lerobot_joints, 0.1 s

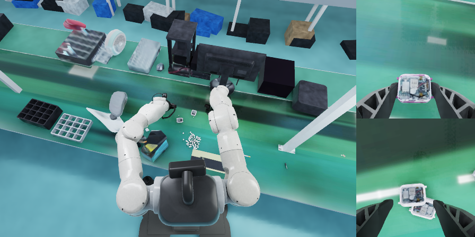R joints 7 -93 70 39 57 53 -27, 537 -230 56, 3 3 -100, -53 -85 -4, 59. L joints 2 -78 37 -48 -134 24 15, 657 70 50, 53 -20 -82, -21 -97 10, 44. Camera -110 26 1211, 49 -2 -87, -7 -100 -2
{"right_j1.pos": 7.3, "right_j2.pos": -93.0, "right_j3.pos": 70.2, "right_j4.pos": 39.1, "right_j5.pos": 57.3, "right_j6.pos": 52.9, "right_j7.pos": -27.4, "right_grip.pos": 71, "left_j1.pos": 2.2, "left_j2.pos": -78.5, "left_j3.pos": 37.2, "left_j4.pos": -47.6, "left_j5.pos": -134.5, "left_j6.pos": 23.7, "left_j7.pos": 15.0, "left_grip.pos": 53}

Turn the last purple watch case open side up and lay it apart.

{"right_j1.pos": 7.7, "right_j2.pos": -93.9, "right_j3.pos": 70.0, "right_j4.pos": 40.9, "right_j5.pos": 54.0, "right_j6.pos": 51.7, "right_j7.pos": -23.9, "right_grip.pos": 71, "left_j1.pos": 2.6, "left_j2.pos": -79.4, "left_j3.pos": 37.8, "left_j4.pos": -47.3, "left_j5.pos": -133.9, "left_j6.pos": 23.1, "left_j7.pos": 16.4, "left_grip.pos": 41}
